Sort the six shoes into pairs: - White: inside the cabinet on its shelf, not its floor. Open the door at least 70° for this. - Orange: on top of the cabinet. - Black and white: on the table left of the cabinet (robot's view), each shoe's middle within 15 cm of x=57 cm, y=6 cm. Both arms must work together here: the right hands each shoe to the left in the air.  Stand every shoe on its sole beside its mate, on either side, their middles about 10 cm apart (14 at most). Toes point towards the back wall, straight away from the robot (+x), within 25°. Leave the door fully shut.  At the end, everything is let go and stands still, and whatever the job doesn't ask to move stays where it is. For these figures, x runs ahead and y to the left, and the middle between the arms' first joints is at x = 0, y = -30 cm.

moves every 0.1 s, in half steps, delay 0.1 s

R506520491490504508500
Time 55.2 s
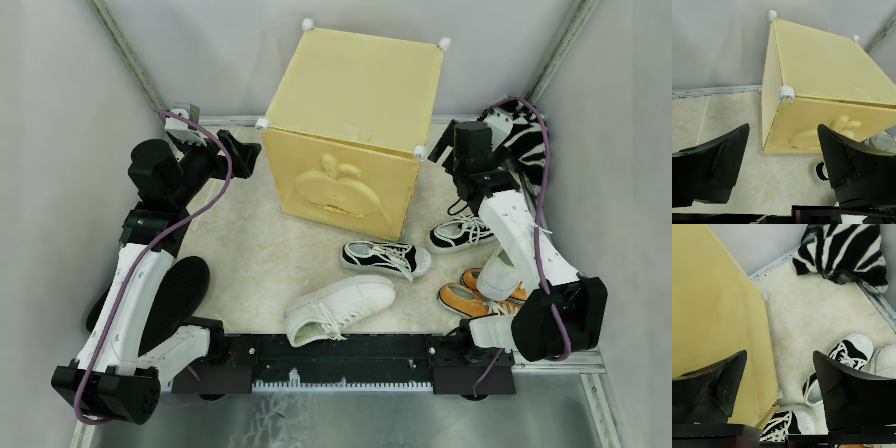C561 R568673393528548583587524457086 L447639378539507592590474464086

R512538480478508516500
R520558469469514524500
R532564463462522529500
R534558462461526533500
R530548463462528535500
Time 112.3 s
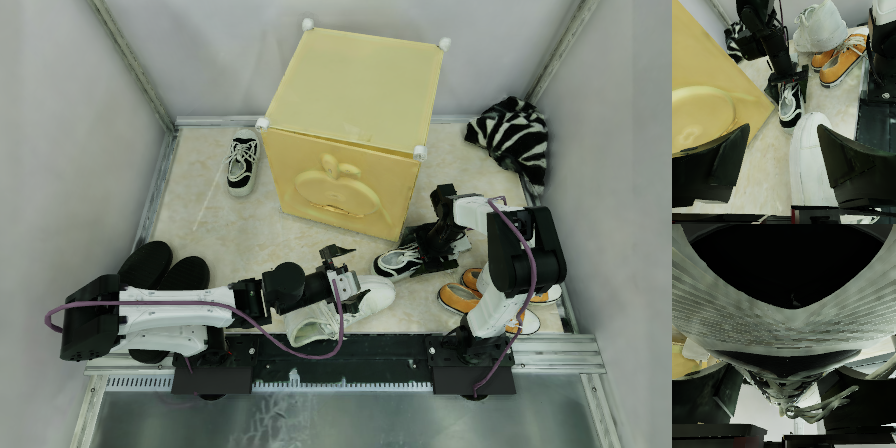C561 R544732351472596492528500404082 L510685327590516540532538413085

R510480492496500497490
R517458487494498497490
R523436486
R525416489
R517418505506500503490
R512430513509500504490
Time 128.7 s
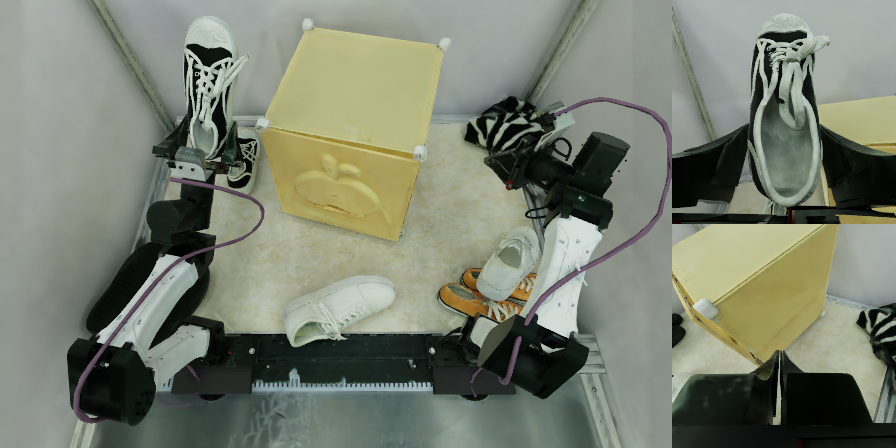C561 R574649373446522581584518551000 L435625380515443581598516493081

R555530529492530490500 L449592574461488501490
R555528529492530488500 L459582563465492501490
R553528529492530490500 L461586562465494501490
R550528526492528490500 L464588560465496501490
R545522521494526491500 L455594564464494499490
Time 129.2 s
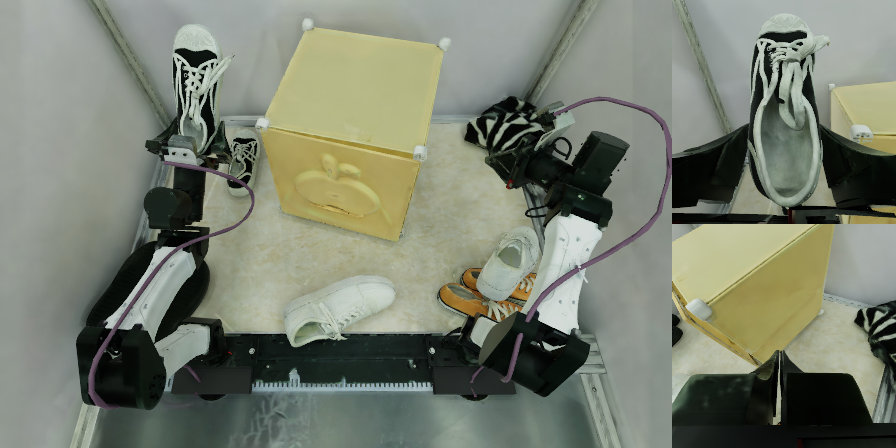C561 R576651375449524583586518548000 L425635389507454589599515500081

R538514514496522491500 L462588558465494499490
R531508510498520491500 L465594556464496497490
R525506507497516493500 L465596554464496497490
R515504505497510495500 L458600557462496497490
R508500502498506498500 L462592550466496497490
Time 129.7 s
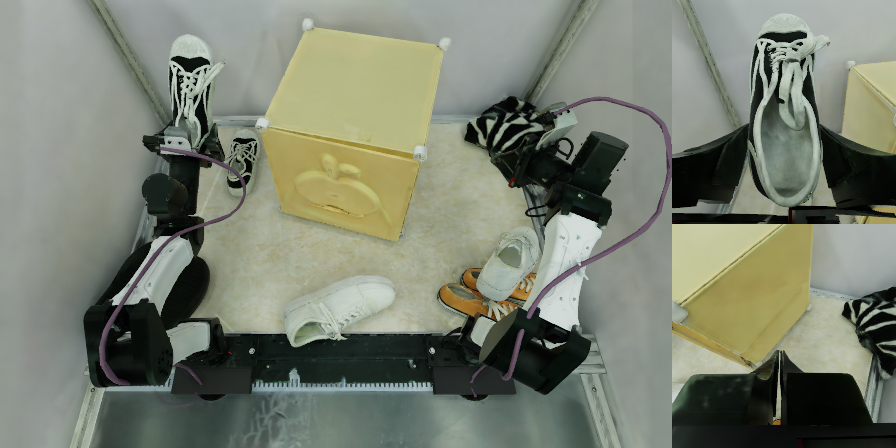C561 R580653377457527586590516540000 L417645397501466594599513504081

L464596548464498497490
L466598546464500495490
R496496497 L464602550464500495490
R496496497 L470594541468500496490
R496496497 L472602539466500495490
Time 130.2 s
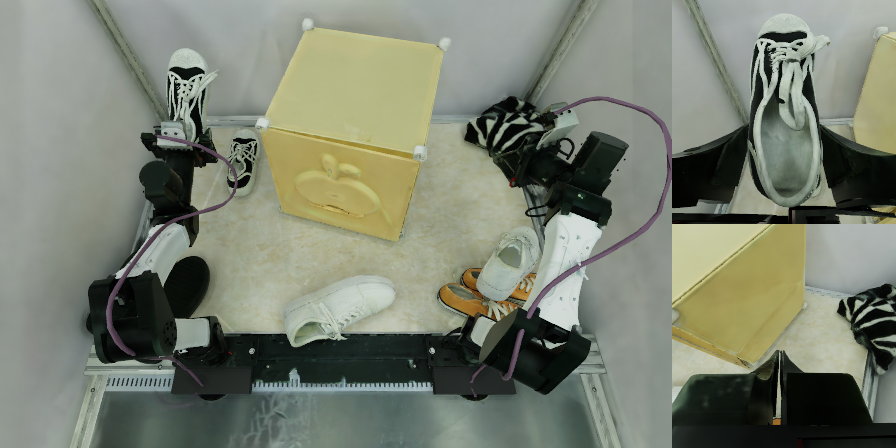C561 R581653377459527587591515538000 L409657405497480598599512505081

R496496497 L472604537465500493490
R496496497 L467606542465500493490
R496496497 L471594535469500494490
R496496497 L471602531467502493490
R496496497 L474606530465504491490
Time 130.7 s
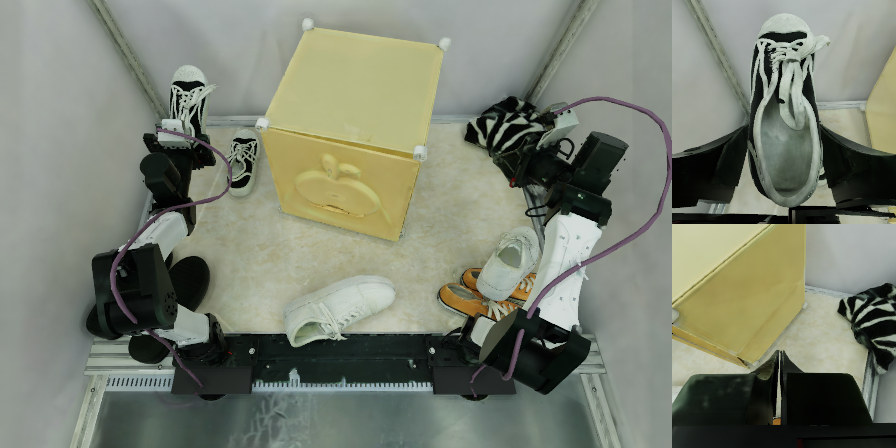C561 R581653377459528587591516538000 L403671411495495600599511506081

R496496497 L473610533465504491490
R496494499 L477602526467504491490
R496494499 L480608520467504491490
R498494500 L482610519465504489490
R498494500 L479614524465506489490
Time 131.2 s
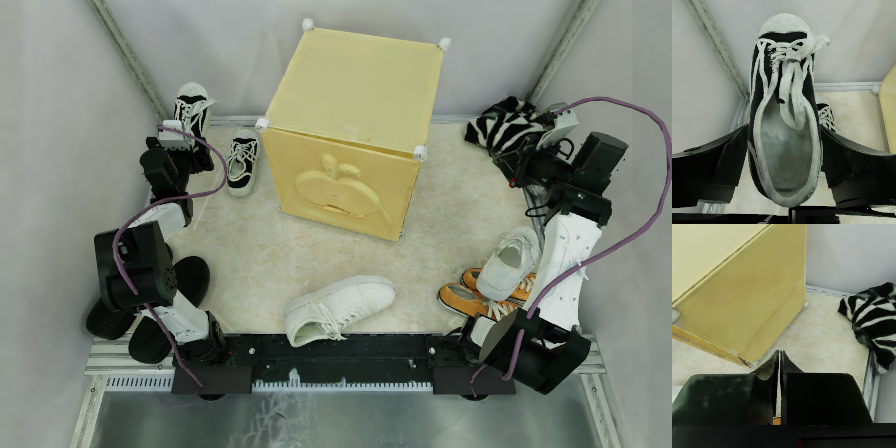C561 R581653377458528587591516539000 L398684417495509599600508504081

R498496500 L480602519469504490490
R500496500 L481608515469506490490
R500496500 L481610513469506490490
R500496500 L483608515471506490490
R500496500 L486604511471506492490
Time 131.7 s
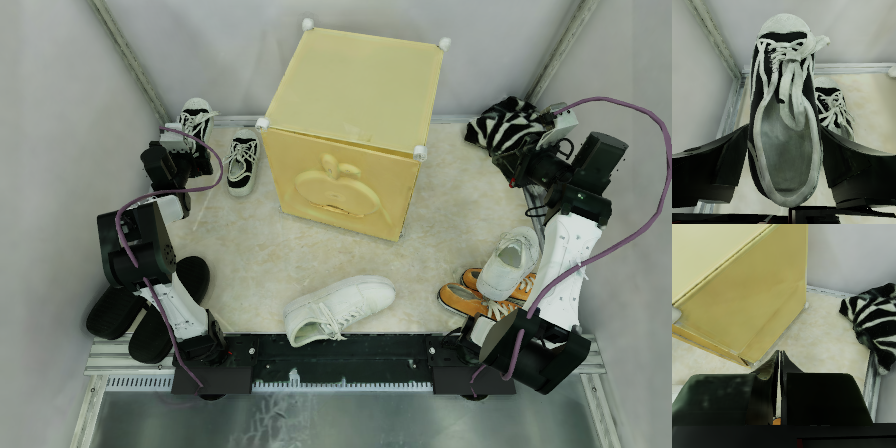C561 R580653377458528586591516539000 L393700422497523597600504503081

L489596504473506493490
L494582501477506493490
L494570501481506494490
L496564499483506495490
L497560495484506497490
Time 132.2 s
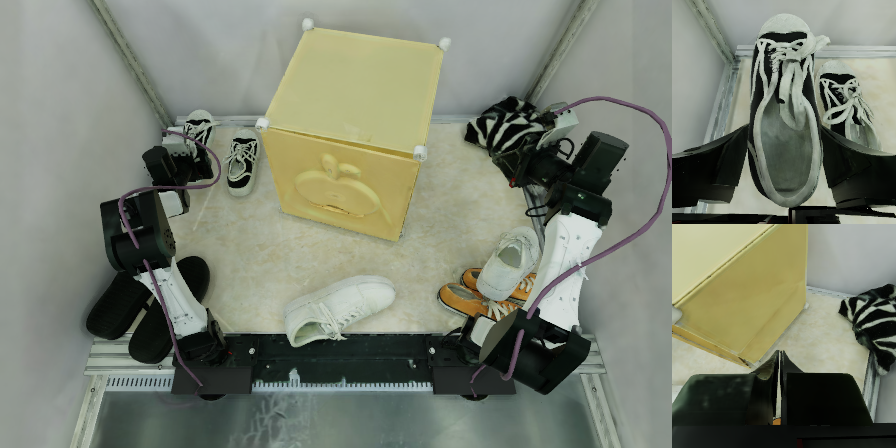C561 R580653377458527587591516539000 L391709425498530595600501502081

L497558493484506497490
L500556492484506497490
L499554494484506497490
L500548492486506497490
L500548492486504497490
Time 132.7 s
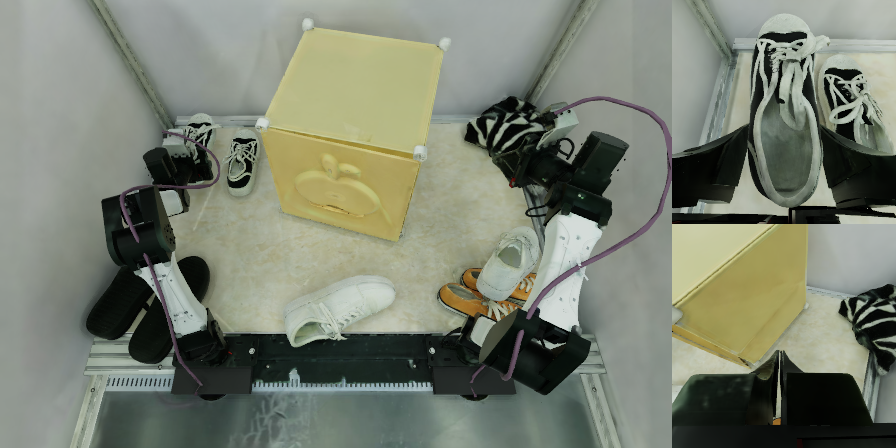C561 R580653377458527587591516539000 L390712426498531595600500502081

L500548490486504497490
L502546490486504497490
L502542490486504497490
L502538488488504498490
L502538488488504498490
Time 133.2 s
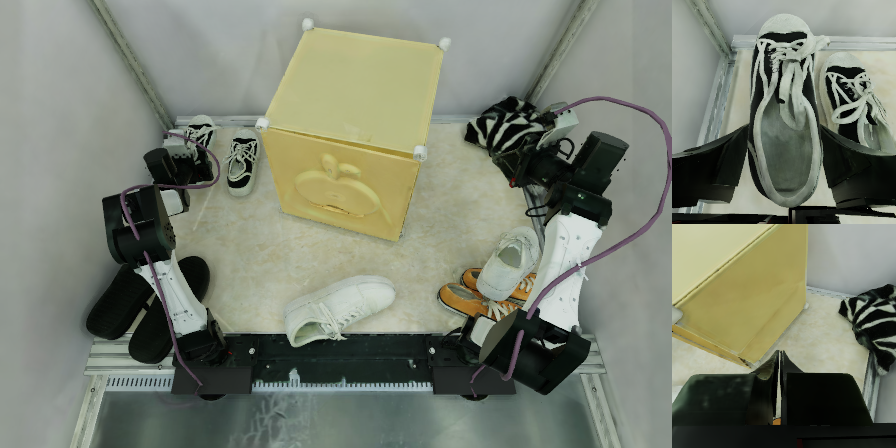C561 R580653377458527587591516539000 L390713426498532595600500502081

L502538488488504498490
L502538488488502498490
L502530488490502498490
L504516493494502499490
L503504496
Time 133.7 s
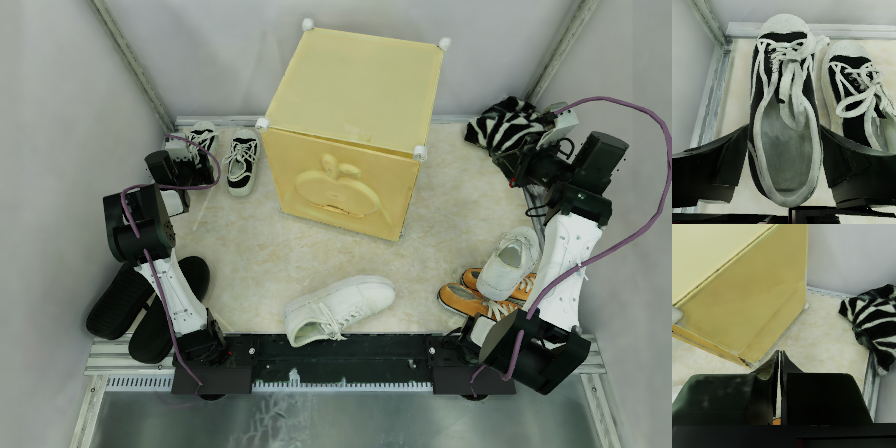C561 R580653377458527587591516539000 L390718425500537593600499501081

hold
hold
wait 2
L498510510502498502490
L498522522505498507490
L497542528503498507490
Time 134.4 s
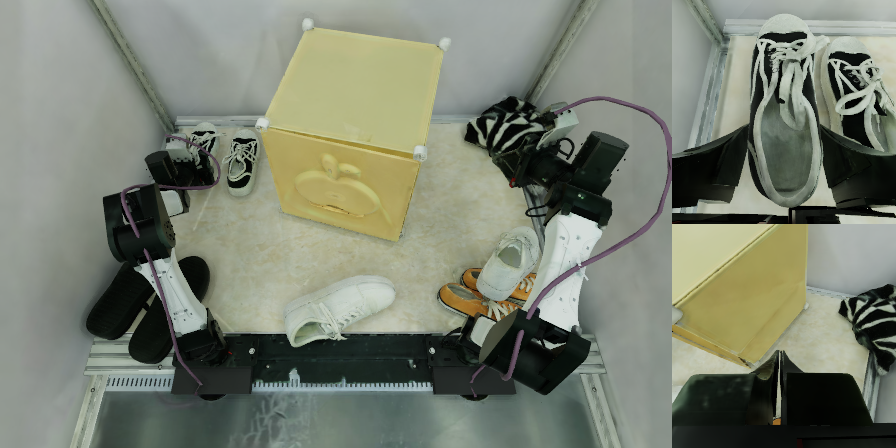C561 R580653377458527587591516539000 L390719425500538593600499500081

L496554530503498507490
L495540526503496505490
L496522522507496505490
L498504518507496505490
L500508510503496505490
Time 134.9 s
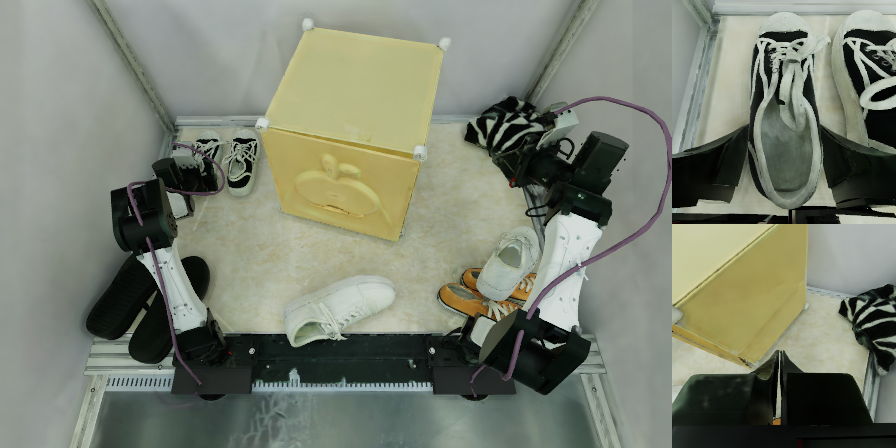C561 R580653377458527587591516539000 L389729427500539592600500500081

L502506509502496502514
L503506507502496502506
L503506507502496502506
L504514503
L506520491490496498500
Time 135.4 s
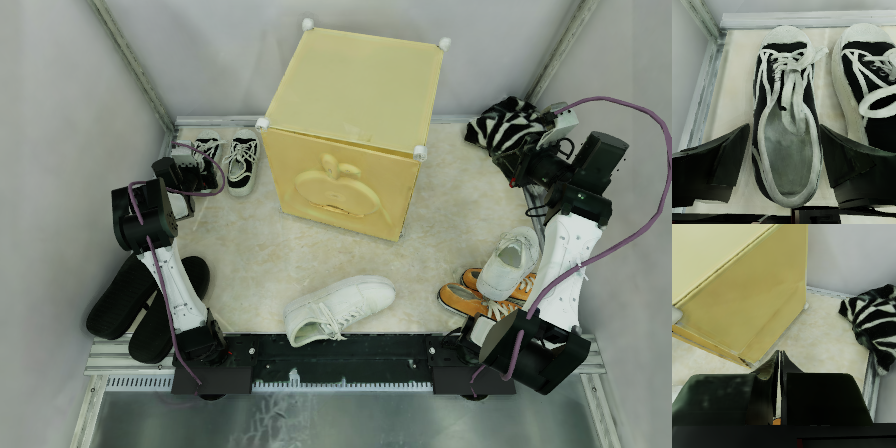C561 R580653377458527587591516539000 L388726429499534594600502500085

L507522483486496497500
L505508474486498497500
L504492468487498495500
L507474453489500496500
L508458438491500496500
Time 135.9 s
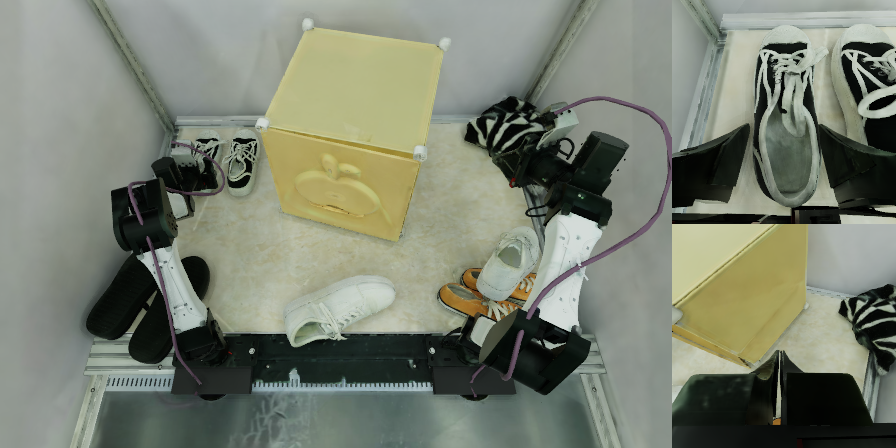C561 R580653377458527587591516539000 L389722427499533594600502500085

L513468423491502496500
L508488418489502496500
L505510422487500495500
L506522430487500495500
L510524439487500495500
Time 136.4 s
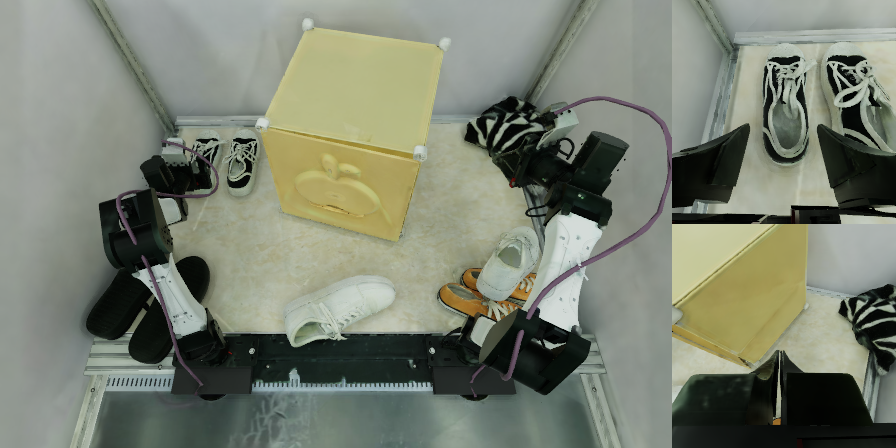C561 R580653377458527587591516539000 L389715419499531595600503500085

L511522445489502496500
L508518451488500498500
L507516454490500498500
L505518456491500496500
L506520458489500496500
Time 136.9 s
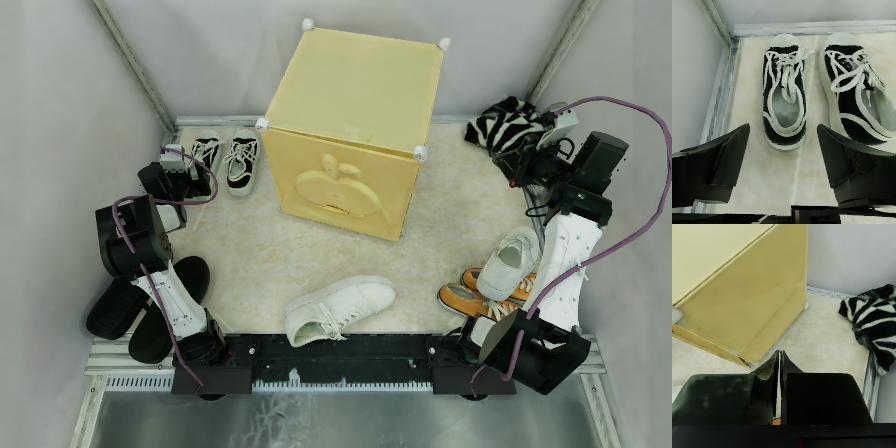C561 R580653377458527587591516539000 L389714414499532595600503500085

L505526462487498495500
L509530467485498493500
L510532467485498493500
L510534467485498493500
L510534467485498493500
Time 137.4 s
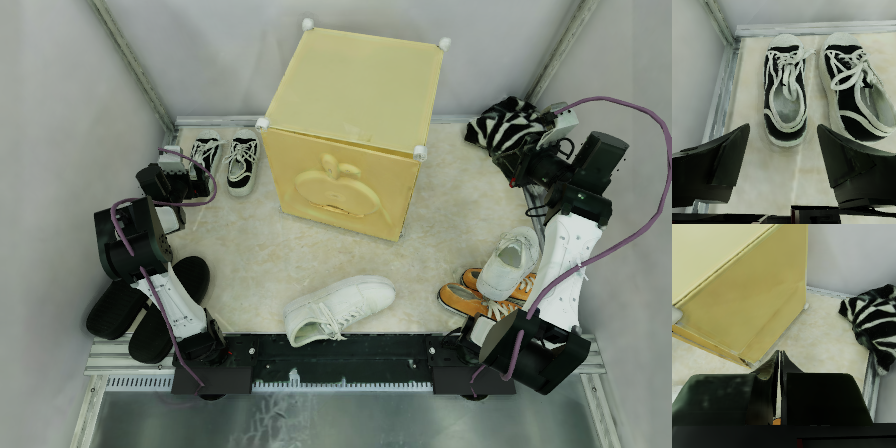C561 R580653377458527587591516539000 L389714413499532595600503500085

L510532469485498493500
L510532469485498493500
L510532469485498493500
L507528473487498495500
L503520482491498496500
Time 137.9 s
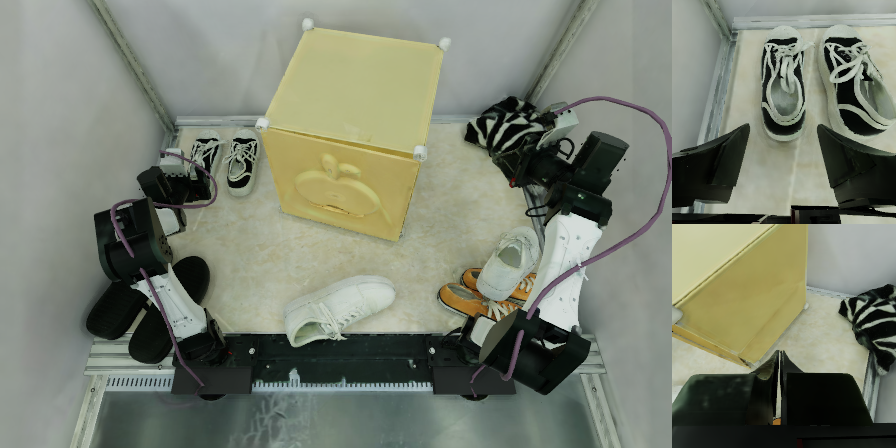C561 R580653377458527587591516539000 L390717410500536593600501500085

L500512492494498497500
L499506496
hold
hold
hold
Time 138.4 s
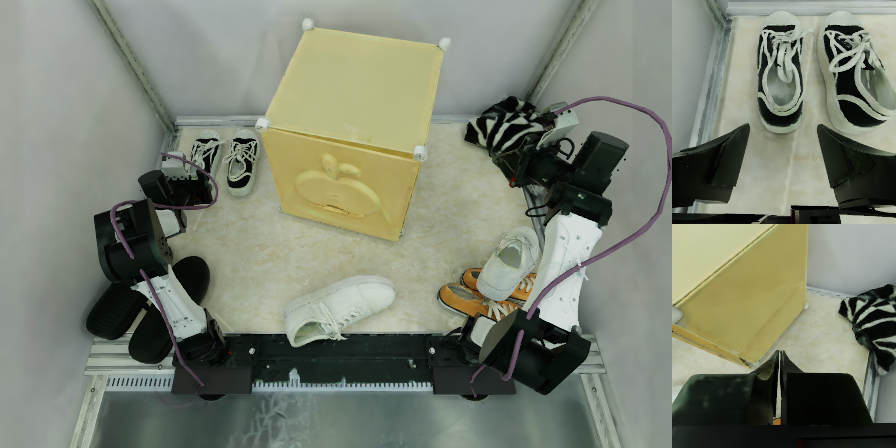C561 R580653377458527587591516539000 L390718409500538592600500500085

L498498502
hold
hold
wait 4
L518494479492496509460
L537490456485492515460
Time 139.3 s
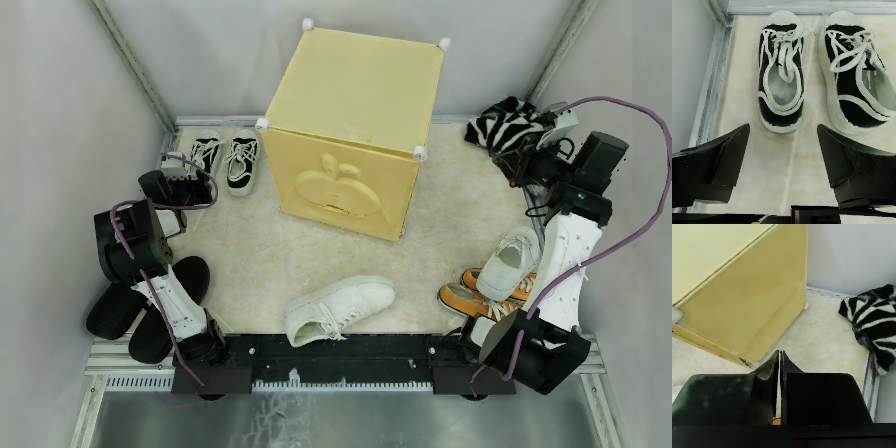C561 R580653377458527587591516539000 L390718409499538592600500501075

L559482440482494521463
L575478441481500525491
L575486441479502524494
L550508453478500520500
L547516448476500520500
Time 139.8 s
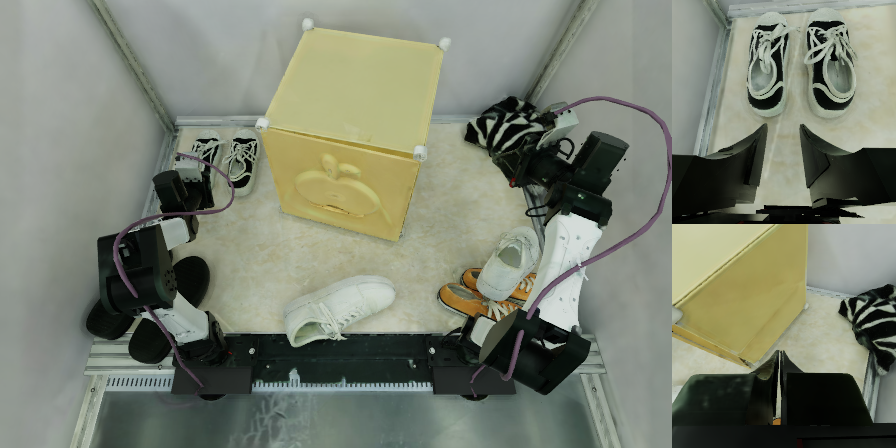C561 R580653377458527587591516539000 L402710399493542590599511502038

L551514447477502522500
L567510438477506524500
L557504448482506521500
L553500449483506523500
L550506445481506525500
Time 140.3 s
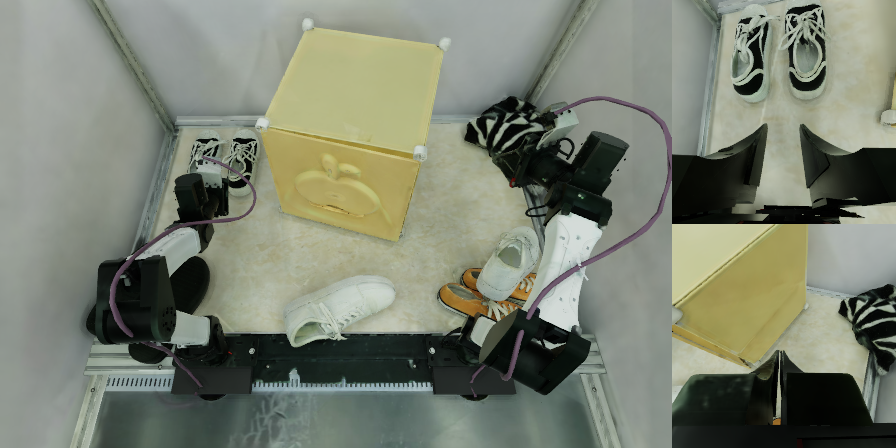C561 R580653377458527587591516539000 L413706391491546588598521499038

L564506435479510526500
L551506447481508523500
L545502448483508525500
L543502445484508528500
L557494438484512529500
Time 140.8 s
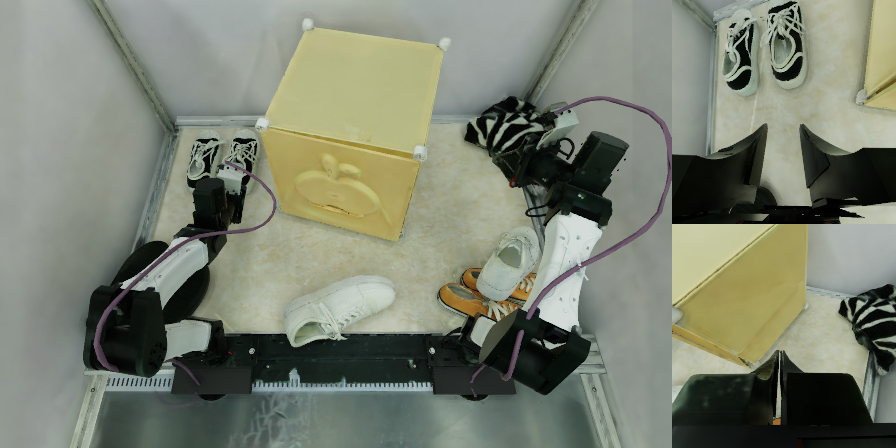C561 R580653377458527587591516539000 L425703383491549587595531492038

L545494448487510524500
L539496447487510524500
L537496444487508526500
L553490437489512526500
L545488448491510523500
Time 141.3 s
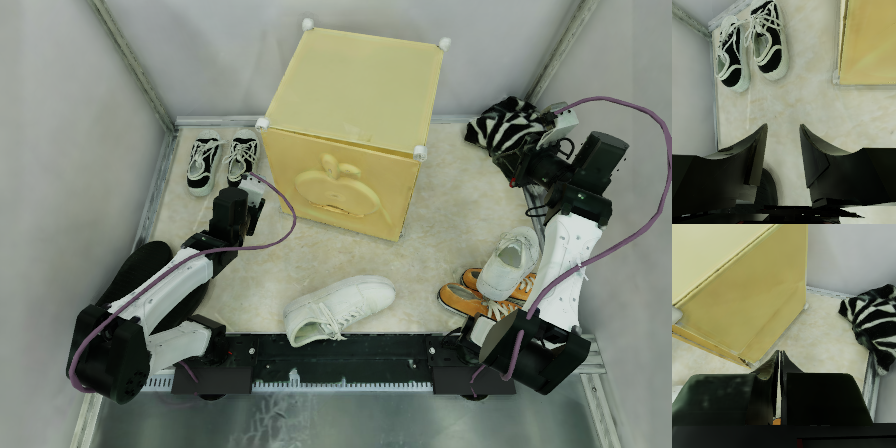C561 R580653377458527587591516539000 L437699372496551586589541480038

L537480448494508521500
L535474448496508522500
L549468438495514524500
L536472452496510520500
L530474449498510520500
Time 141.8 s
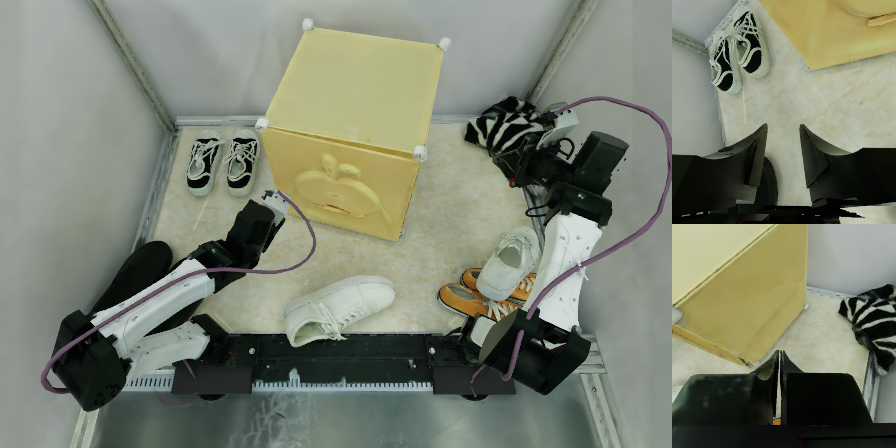C561 R580653377458527587591516539000 L448695362502552586581549468038

L527476444500510522500
L540470430501516525500
L533470447500512518500
L525470448502510519500
L521474445504512521500
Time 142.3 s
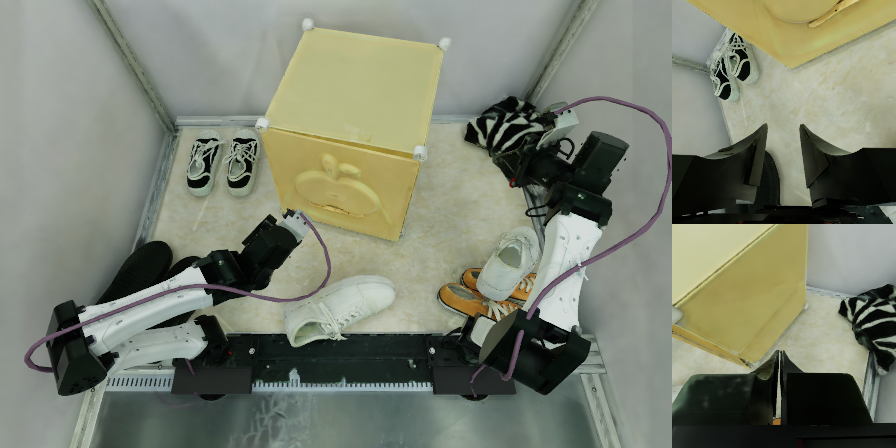C561 R580653377458527587591516539000 L457691350509552585572556459038

L534472431505518525500
L527476444506514522500
L523474447508512520500
L519478445510512522500
L532474433514518523500
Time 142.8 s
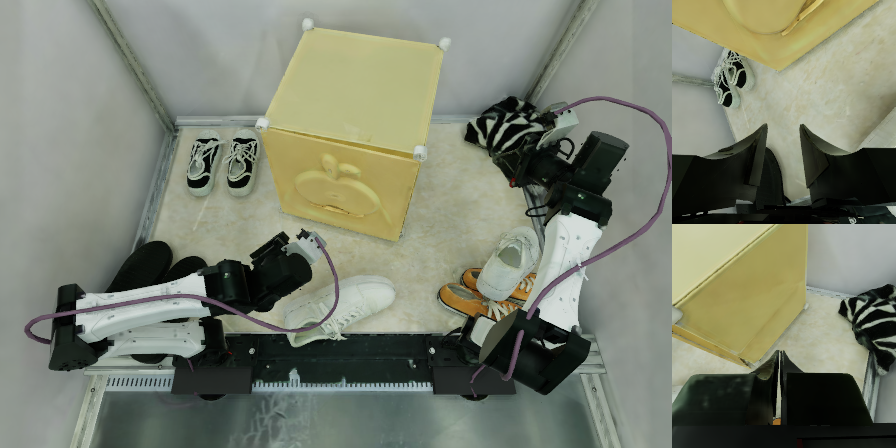C561 R580653377458527587591516539000 L464688339517551584562561451038

L527474446513514519500
L520478449517512520500
L521482445519514518500
L532480431522520521500
L525482444519516518500
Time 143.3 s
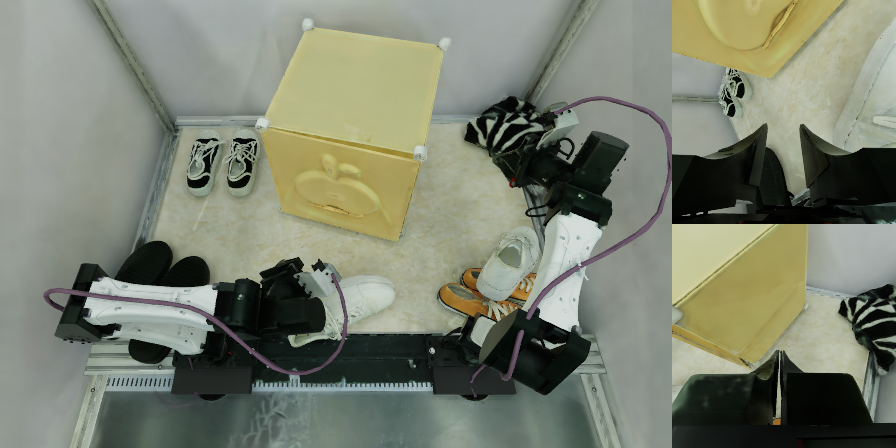C561 R580653377458527587591516539000 L473686325529548583549567444038

L522488449523512517500
L521494447527512518500
L532500433531520520500
L524498450527516518500
L519506457529512518500
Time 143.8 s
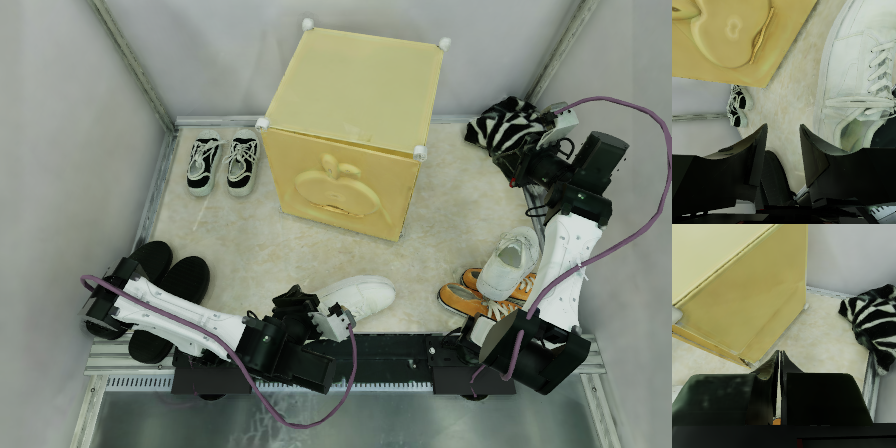C561 R580653377458527587591516539000 L479689311535545582534576444038

L518510461531510516500
L523516454533512521500
L520514459531512518500
L514506472528510514500
L512500480526508511500
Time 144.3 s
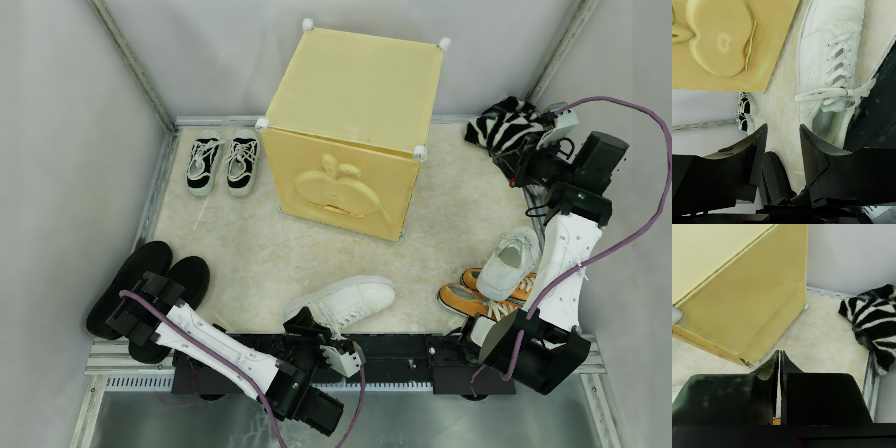C561 R580653377458527587591516539000 L482695304536540584525582449038

L512500482526508511500
L511498484524508511500
L511496486524510511500
L509492487522510511500
L510488490522508511500
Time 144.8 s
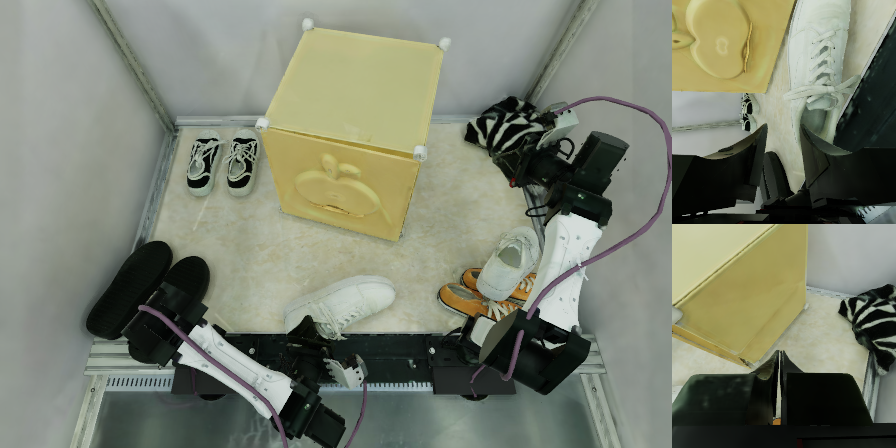C561 R580653377458527587591516539000 L483699301536537585522585453038

L508492491520508512500
L507494493518508512500
L505492495518508512500
L505490495518508512500
L505490495516508511500
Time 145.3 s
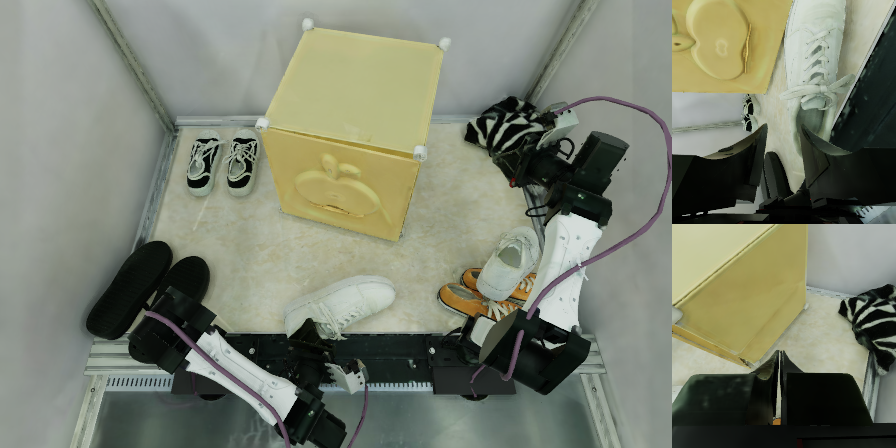C561 R580653377458527587591516539000 L484700300536537586521587454038

L505488495517508509500
L505486497517506509500
L505486497517506509500
L504488499515506509500
L502488500511504506500
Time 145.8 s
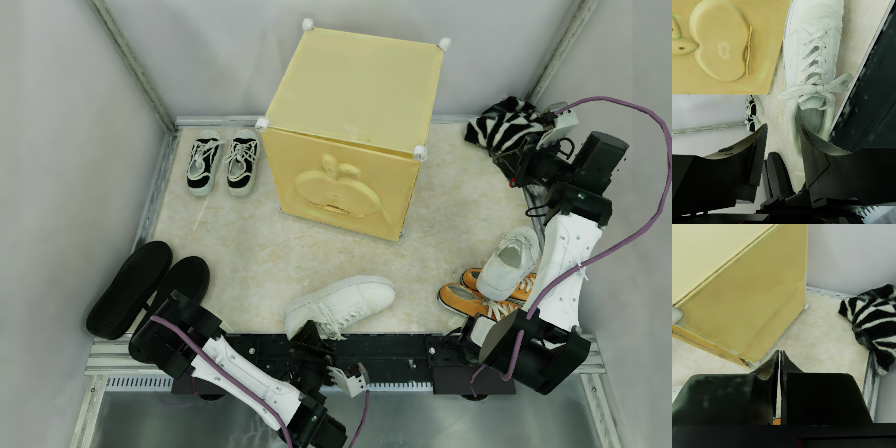C561 R580653377458527587591516539000 L484700299537534587517589458038

L500488502507502504500
L500492502
hold
hold
hold
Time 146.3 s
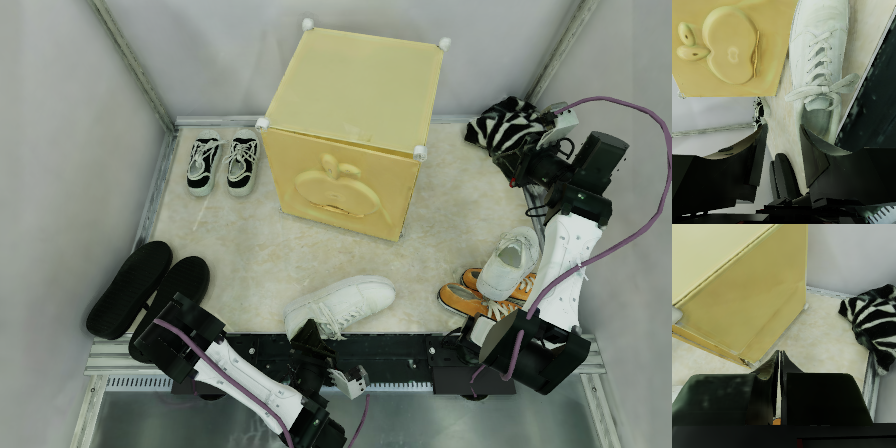C561 R580653377458527587591516539000 L484699299537531587515591461038

L500504500
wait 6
L499518506504498499500
L500532512511496498500
L503542527513496496500
L504546544511496494500
L501534557506496491500
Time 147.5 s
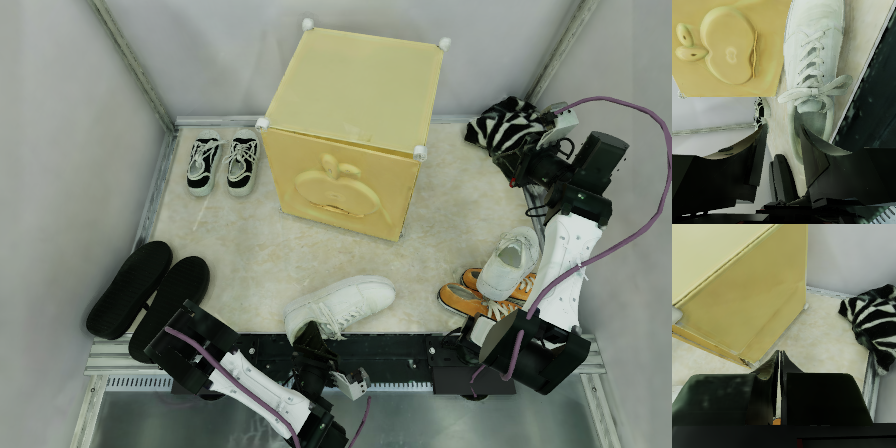C561 R580653377458527587591516539000 L485704301536528589515592465038

L502524564504498493500
L500510553503500494500
L502498539
L506492524501502496500
L503494517
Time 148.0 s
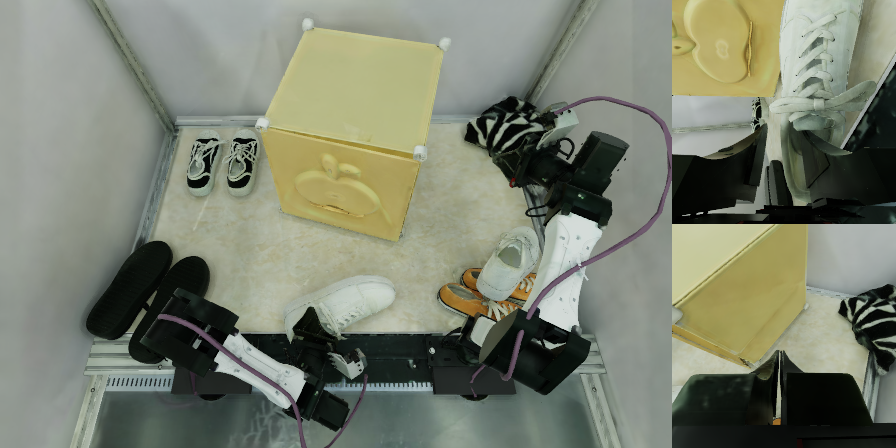C561 R580653377458527587591516539000 L484709310535526590517592466038

L500494510
L495496507
L493494507502500500462
L492494509502500500462
L492494509502500500475
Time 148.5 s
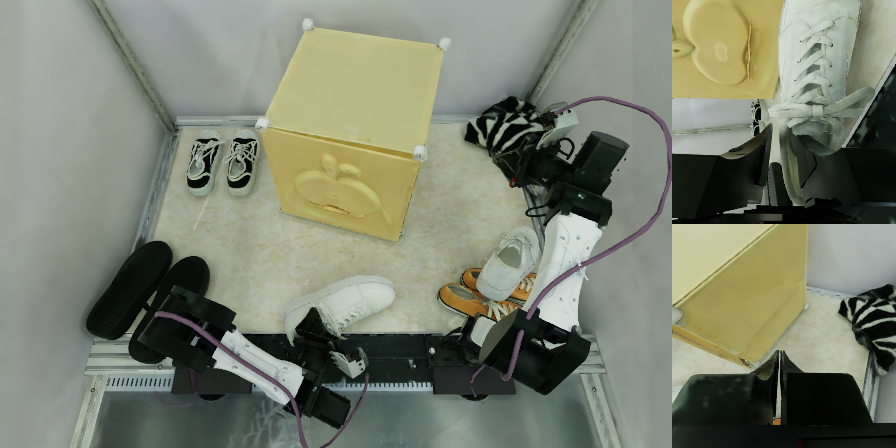C561 R580653377458527587591516539000 L484709310535527590517592466009

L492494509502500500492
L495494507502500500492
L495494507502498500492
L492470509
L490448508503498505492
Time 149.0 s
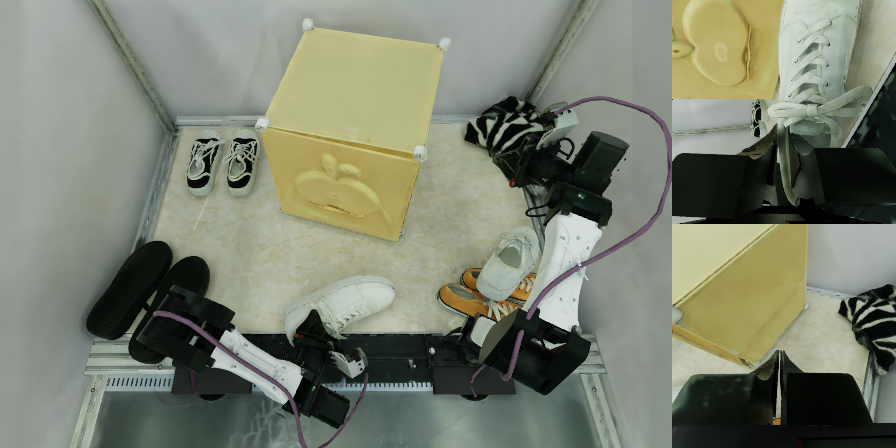C561 R580653377458527587591516539000 L484709311535527590516593466009

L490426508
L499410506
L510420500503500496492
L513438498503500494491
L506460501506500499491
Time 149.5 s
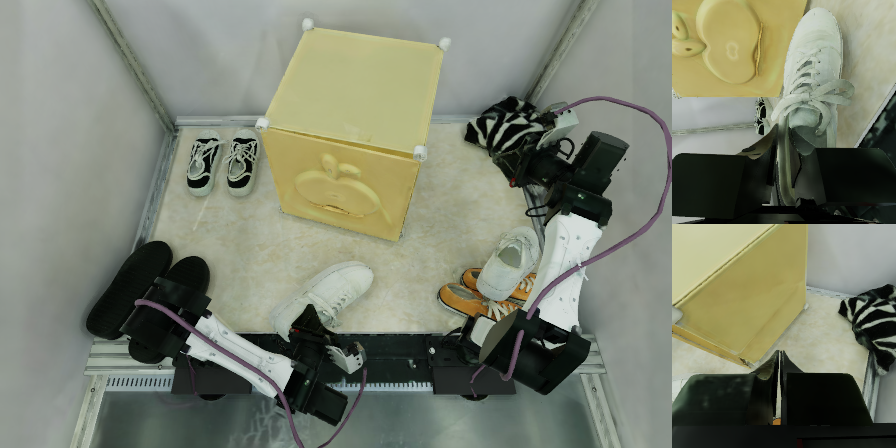C561 R580653377458527587591516539000 L483698311535528589517592465000

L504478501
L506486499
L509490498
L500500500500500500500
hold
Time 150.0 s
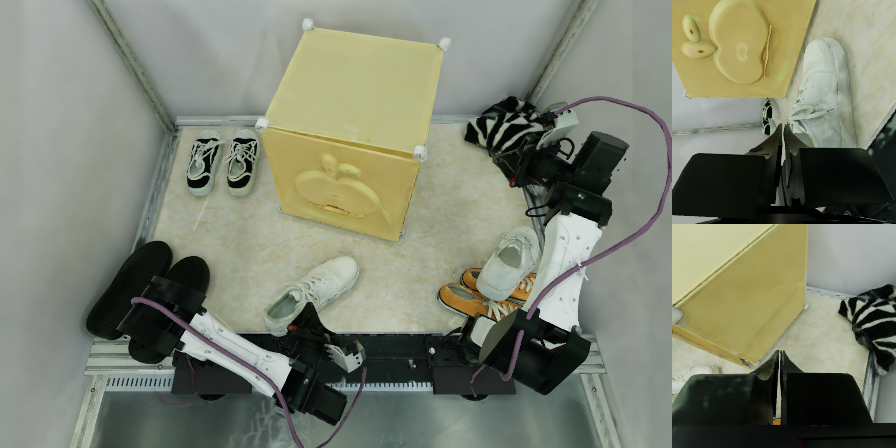C561 R580653377458527587591516539000 L482697311535526590515593467000

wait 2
L493502505489496496538
L484504509477492493538
L475500515462488486532
L466504516452486486500
L462512515445488487500
L465518512443488487500
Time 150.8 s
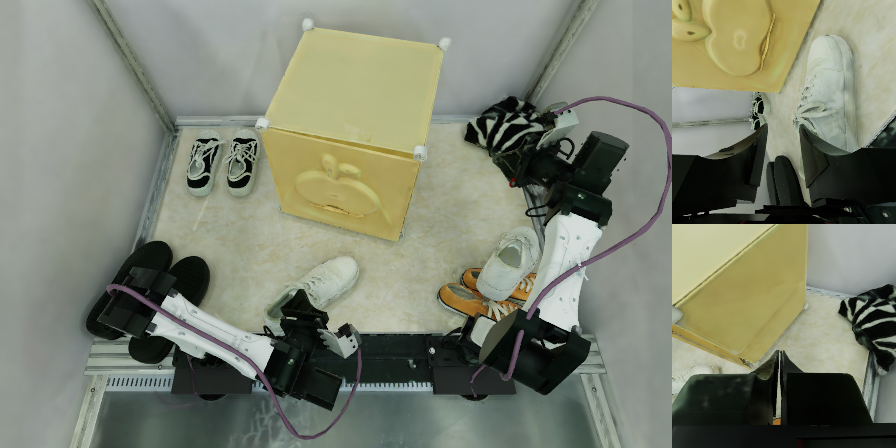C561 R580653377458527587591516539000 L478693316532537587529584454038

L466526508441492488500
L469528504439492488500
L469534500438496486500
L474536497438496484500
L477542491438498482500
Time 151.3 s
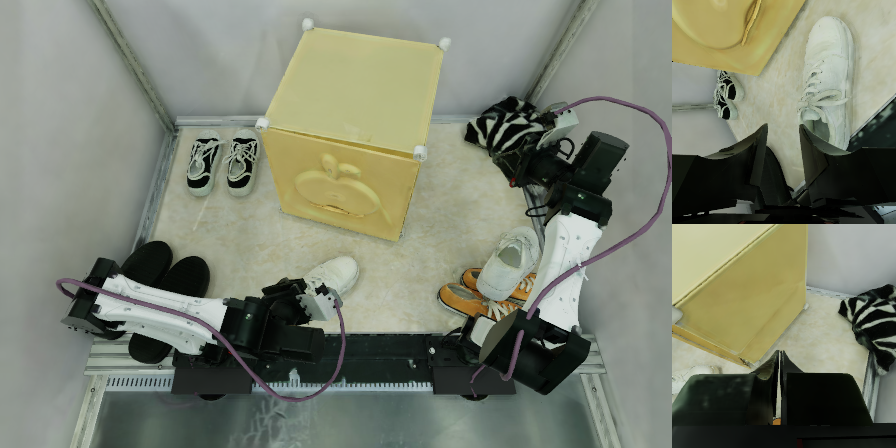C561 R580653377458527587591516539000 L469692321529558576546561436038

L486542489441500480500
L500540482454506487500
L506538481458506488500
L514534478462508486500
L512534482464506485500
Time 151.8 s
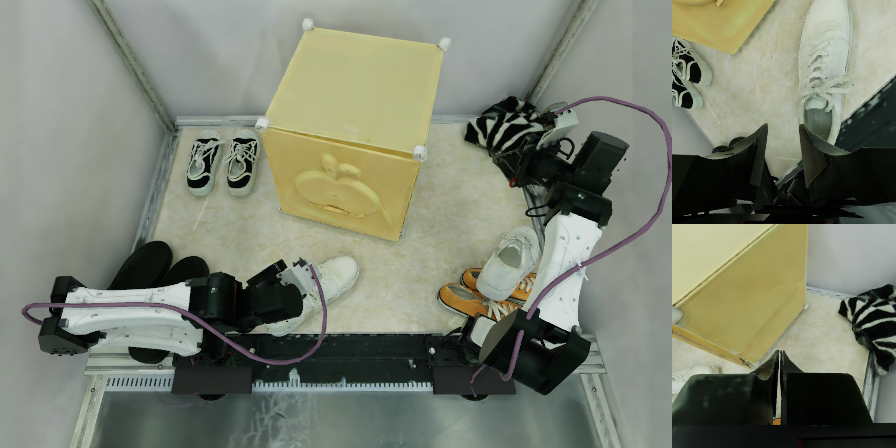C561 R580653377458527587591516539000 L463696323530571563556540428038

L513526484470506486500
L518522483474508487500
L519520485476506487500
L518520489478504488500
L518516489483504491500
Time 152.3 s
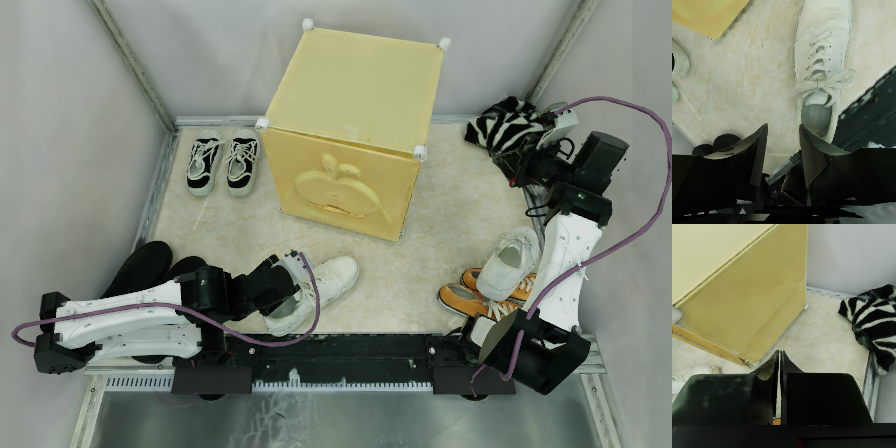C561 R580653377458527587591516539000 L460699324531577557562529427038

L520512490487506493500
L523510488491508496500
L523510488491508496500
L523510488491508496500
L523510488491508496500
L523510488491508494500
L523510488491508496500
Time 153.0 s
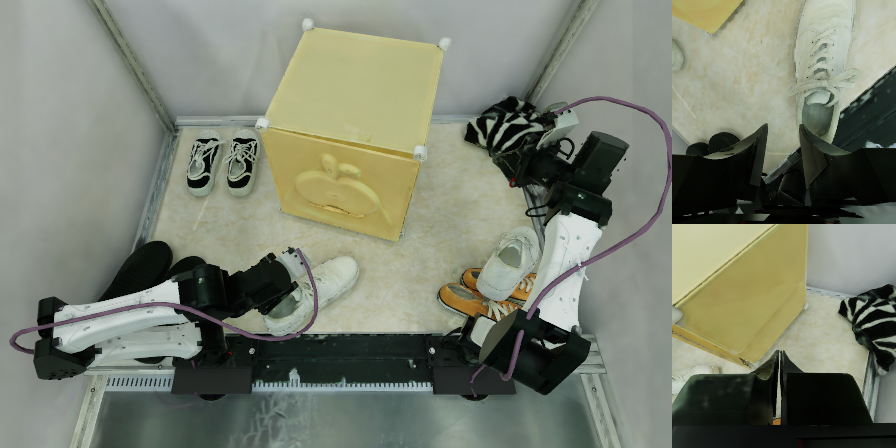C561 R580653377458527587591516539000 L459699324531577555563527427038

L520508490493508495500
L516506493494506497500
L511504496
L504502499
hold
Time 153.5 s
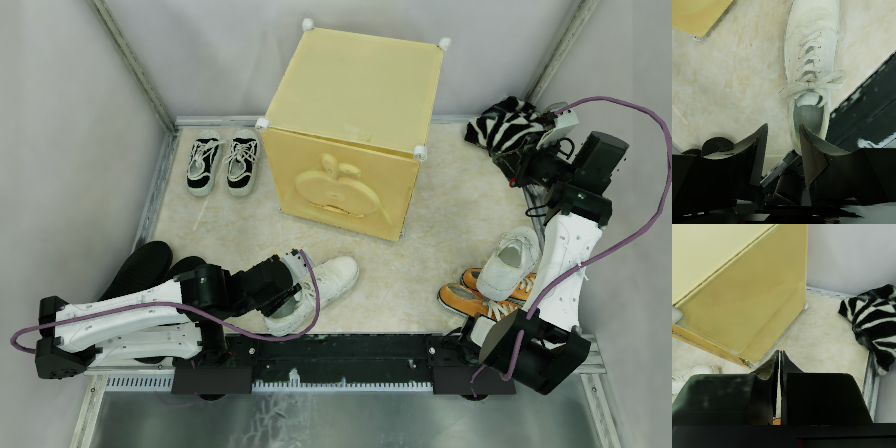C561 R580653377458527587591516539000 L462700322535579551561523424038

hold
hold
hold
L505516507504494499500
L512534513507488497500
L510554520509486498500
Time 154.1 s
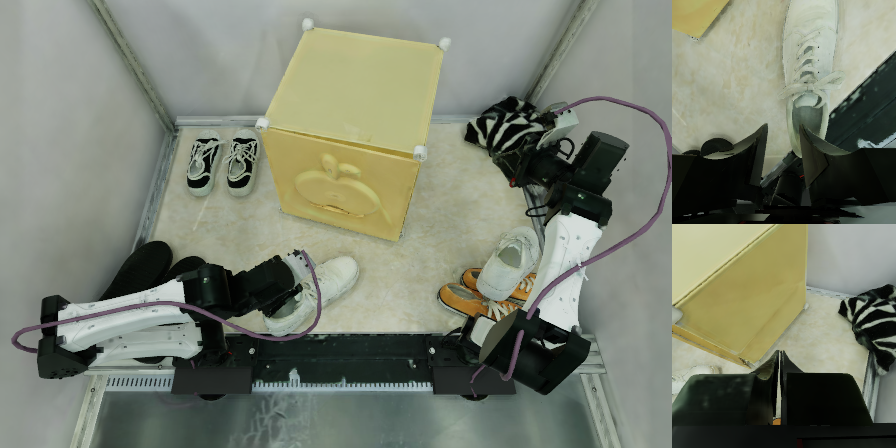C561 R580653377458527587591516539000 L462703322534579551561523424038

L509556526511486498500
L511542527509488496500
L512532523507492493500
L512522521505494493500
L511520516504498493500
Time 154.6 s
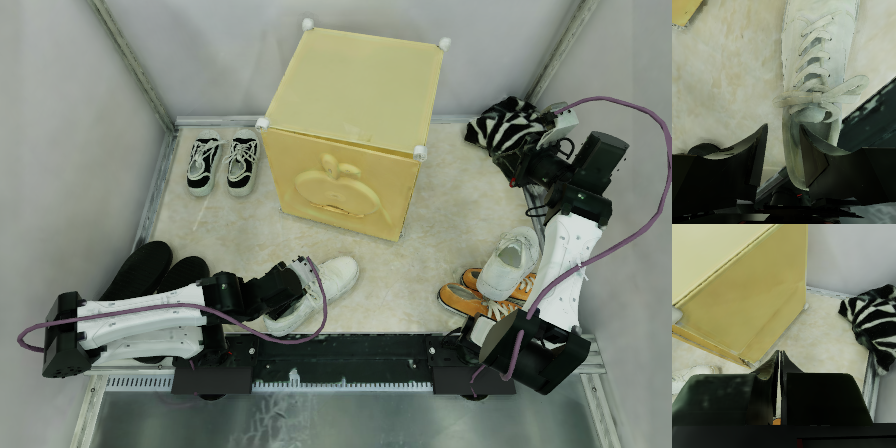C561 R580653377458527587591516539000 L463714325530579554564525427038

L509518514
L508512510
L507512505
L505512505500502500500
L503516505
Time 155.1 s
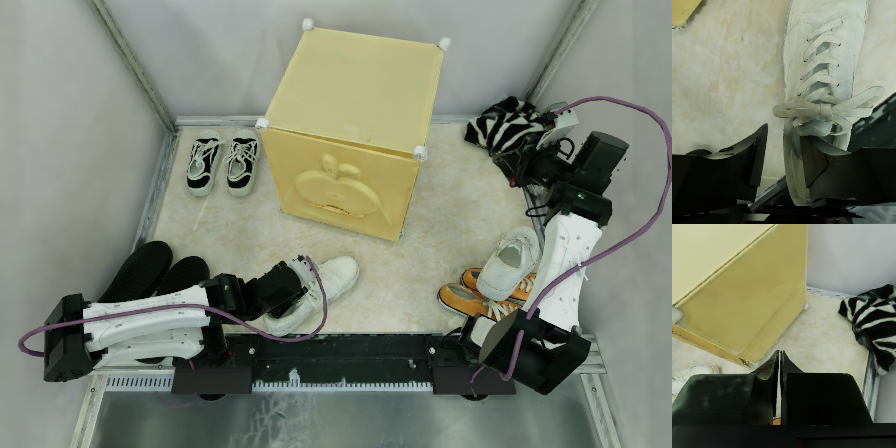C561 R580653377458527587591516539000 L463717327531578555565525428038

L501512504
L502510502
L502502500500500500500
L500496500
L500496500500498500462
